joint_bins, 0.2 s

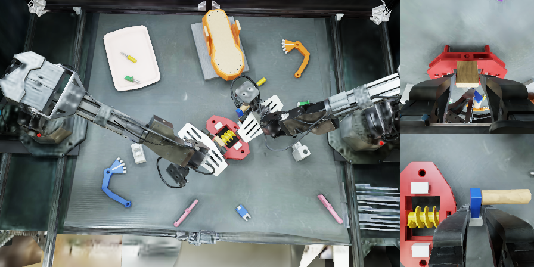R joints 10 1 41 -47 38 91, 27 -107 53, 38 38 -84, 71 -70 1, 11. L joints -18 21 3 32 54 101, -63 -28 79, 33 -34 -88, 73 69 0, 34. Camera -284 22 937, 28 0 -96, 2 -100 1

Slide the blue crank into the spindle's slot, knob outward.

113 134 112 178 137 72 0 128 129 127 127 130 127 0
